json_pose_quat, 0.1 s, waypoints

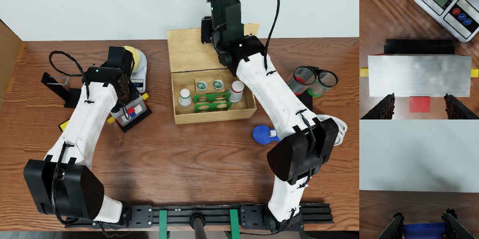R 579 -56 293, 89 7 -46, 8 -100 0, 30. L 374 246 160, 26 21 -94, 62 -78 0, 41. Camera 64 34 799, 35 3 -94, 1 -100 -3
{"right": {"position": [0.579, -0.056, 0.293], "rotation": [0.019, -0.854, -0.033, -0.520], "gripper": 0.030}, "left": {"position": [0.374, 0.246, 0.160], "rotation": [0.058, -0.930, -0.325, -0.160], "gripper": 0.041}}

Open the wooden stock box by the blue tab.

{"right": {"position": [0.592, -0.054, 0.288], "rotation": [0.024, -0.847, -0.035, -0.529], "gripper": 0.027}, "left": {"position": [0.373, 0.246, 0.160], "rotation": [0.056, -0.930, -0.327, -0.158], "gripper": 0.042}}
